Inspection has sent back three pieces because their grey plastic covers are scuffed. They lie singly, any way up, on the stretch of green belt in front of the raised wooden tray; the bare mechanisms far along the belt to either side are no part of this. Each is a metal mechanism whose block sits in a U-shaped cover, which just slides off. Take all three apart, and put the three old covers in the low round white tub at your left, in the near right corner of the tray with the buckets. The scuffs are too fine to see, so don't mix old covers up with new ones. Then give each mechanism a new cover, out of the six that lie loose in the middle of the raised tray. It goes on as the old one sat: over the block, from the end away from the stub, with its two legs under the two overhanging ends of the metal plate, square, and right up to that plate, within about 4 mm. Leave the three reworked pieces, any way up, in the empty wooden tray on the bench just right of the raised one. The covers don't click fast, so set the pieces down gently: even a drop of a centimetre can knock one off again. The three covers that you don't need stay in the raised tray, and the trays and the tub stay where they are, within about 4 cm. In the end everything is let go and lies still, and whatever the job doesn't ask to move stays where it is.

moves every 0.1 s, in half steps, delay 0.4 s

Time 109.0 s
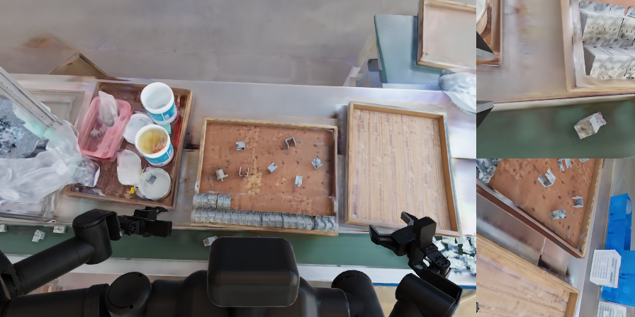C569 R610754299468556577593503536107e577737191 L437786296542587526499529404043e372680234

L518512444493488483500
L514510455492492487500
L529512466491488483500
L545514470490486477500
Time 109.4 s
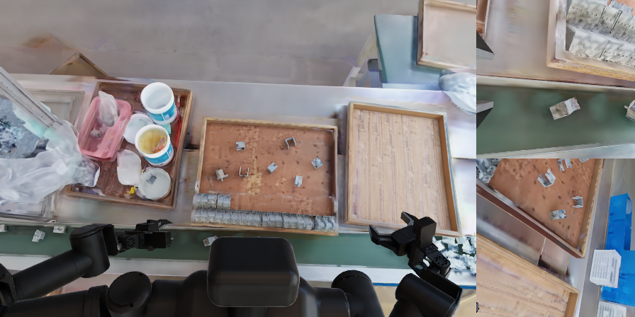C569 R610754299468556577593503536107e577737191 L442787286551582527510526404043e372679231

L547514479490490479500
L539512493491492485500
L558512506490490479500
L579514512489488472500
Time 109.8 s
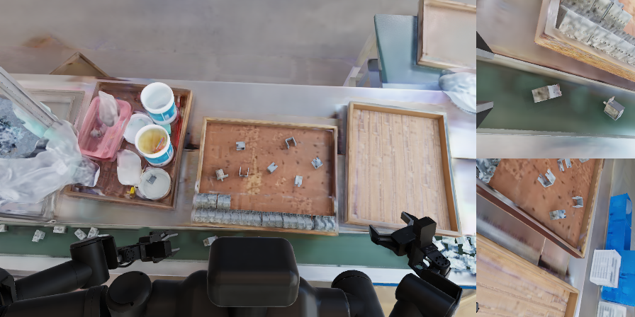C569 R610754299468556577593503536107e577737191 L448788280559576528520519404043e372681232

L566514507490492477500
L543512503494494487500
L518508501497496494500
L506504497
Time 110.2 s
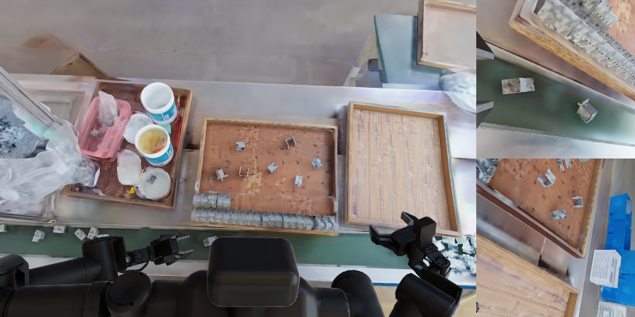C569 R610754299468556577593503536107e577737191 L461790281568568528531508405043e372687241

L497502496
hold
hold
hold
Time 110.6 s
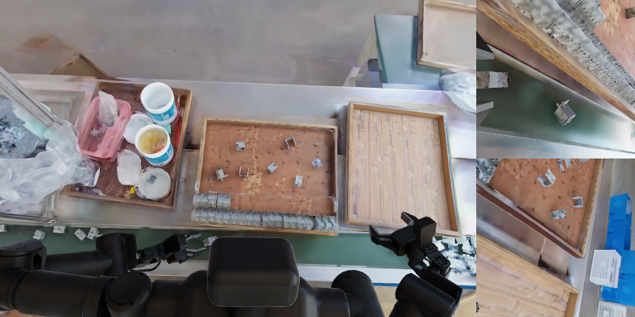C569 R610754299468556577593503536107e577737191 L467792282571564528534503406043e374693249

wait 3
L516510509496500503500
L531520517492500503500
L532526519494500503500
L519536515
L509544506
L504544501
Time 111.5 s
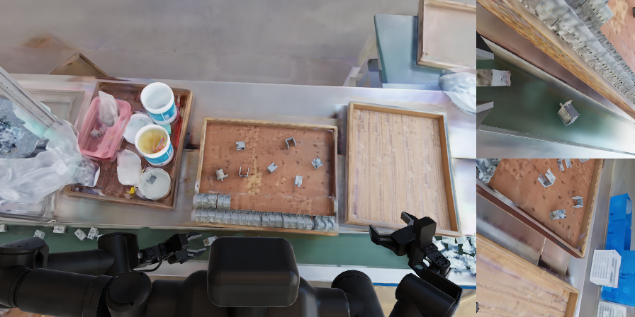C569 R610754299468556577593503536107e577737191 L470795283570566526534500406043e375695254

L502540500
L502534498
L502520500
L500508500
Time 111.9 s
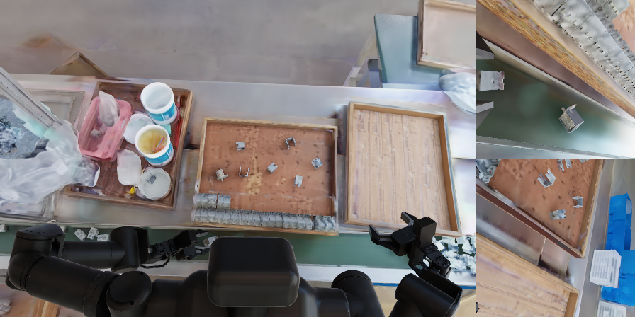C569 R610754299468556577593503536107e577737191 L472802284570567526534500406043e378700260

hold
hold
hold
L500500502500500500495
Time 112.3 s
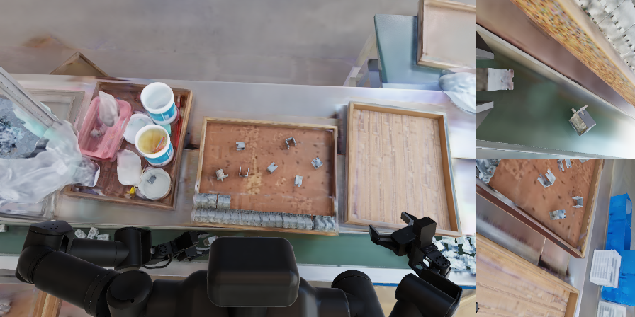C569 R610754299468556577593503536107e577737191 L472806284570567525534500406043e380703263

L500500502500500500495
L500498502500500500494
L500498502500500500494
L500500500500500500494
L500500500500500500494
L500500500500500500494
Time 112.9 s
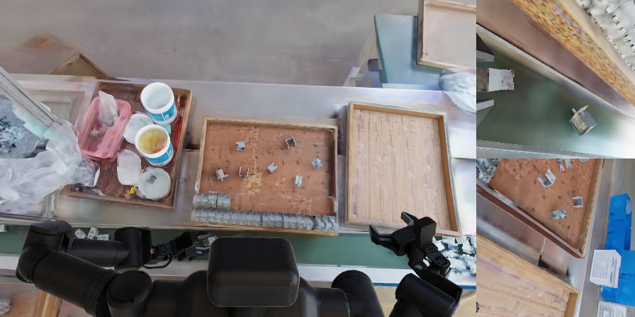C569 R610754299468556577593503536107e577737191 L472806284570567525534500406036e380703263

L500500500500500500494
L500500500500500500494
L500500500500500500494
L500500500500500500494
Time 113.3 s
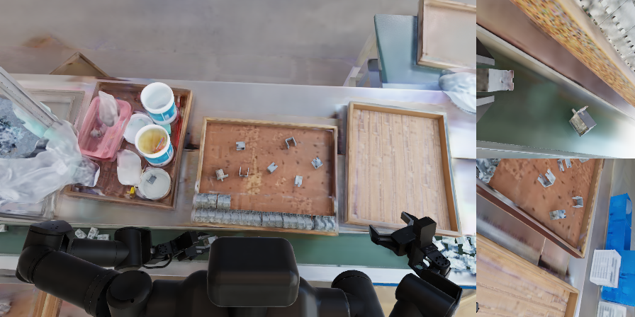C569 R610754299468556577593503536107e577737191 L472806284570567525534500406028e380703263

L500500500500500500494
L500500500500500500494
L500500500500500500495
L500500500500500500495
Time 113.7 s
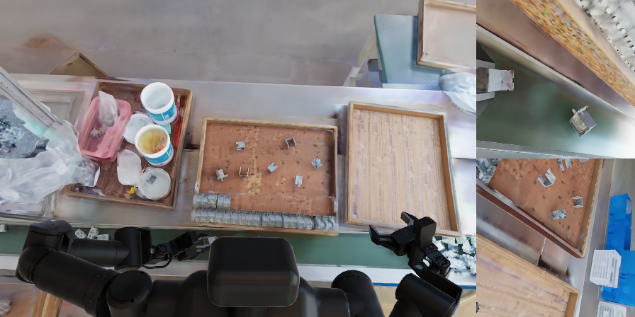C569 R610754299468556577593503536107e577737191 L472806284570567525534500406021e380703263

L489486496500500500507
L476474490
L470472489
L472474491
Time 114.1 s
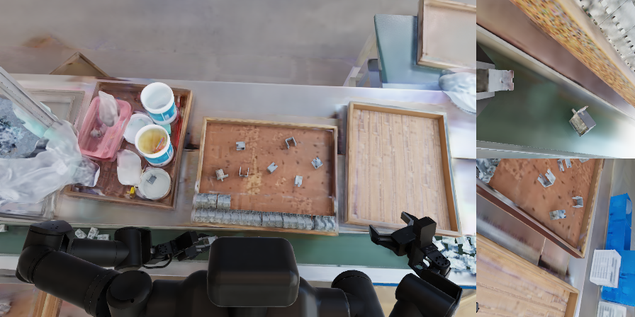C569 R610754299468556577593503536107e577737191 L472806284570567525534500406021e379702261

L485484495
L495496497
L502500498
hold
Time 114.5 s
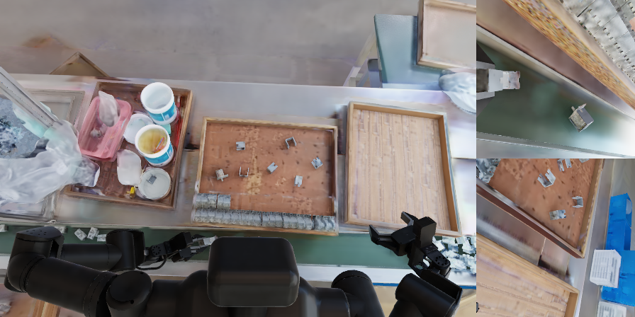C569 R610754299468556577593503536107e577737191 L466801282570567526534500406021e377698257

L495478497
L491456495
L475448494
L460452495
L438470493503502504500
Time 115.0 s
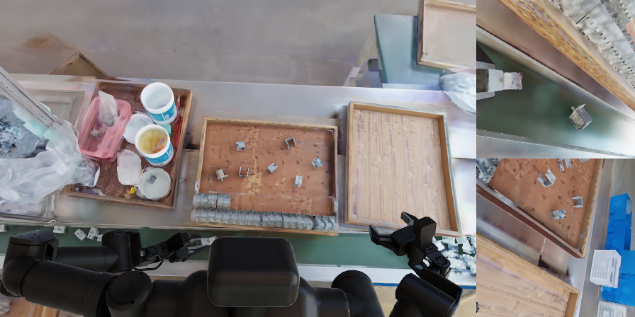C569 R610754299468556577593503536107e577737191 L466798282570567525534500406021e375694251

L426480493505502505500
L437490497503500506500
L453496500503502504500
L458492514505506505500
